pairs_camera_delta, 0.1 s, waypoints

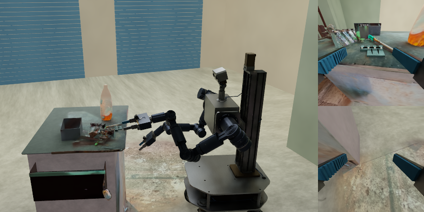R -162 357 2728, -75 64 18, -4 -30 95, 92. L -217 124 1981, -97 22 -13, -20 -33 92, 92. Base. Camera 820, 0 -94 -34

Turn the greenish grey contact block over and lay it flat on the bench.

R: position x=+1 y=+1 z=+0 rotation rx=+0.0 ry=+0.0 rz=-0.1 | L: position x=-2 y=-3 z=-1 rotation rx=-0.1 ry=-0.1 rz=-0.2 grip=-17 | base forward=+0 left=+0 turn_left=+0.0
